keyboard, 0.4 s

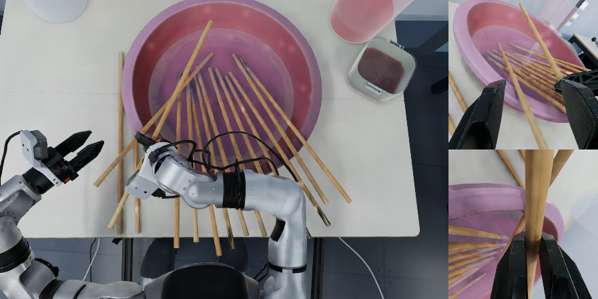R -111 655 152, -38 80 46, -76 -55 33, 9. L -217 617 150, 68 21 70, 69 -51 -51, 47. Camera 859, 7 97 21, 100 -7 0

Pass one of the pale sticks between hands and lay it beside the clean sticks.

R> a14 f4 i8 q3 l2 x9 L> d45 f5 w51 k12 e3 l11 x1
